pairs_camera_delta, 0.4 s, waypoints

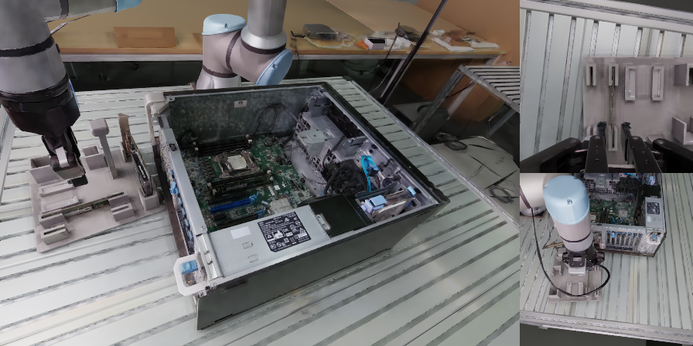R -304 2 442, -18 67 72, -53 -68 51, 20. Camera 491, 18 -67 -72

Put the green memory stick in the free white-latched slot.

position x=-23 y=+58 z=+59 rotation rx=+0.1 ry=+0.0 rz=-0.1 grip=+1
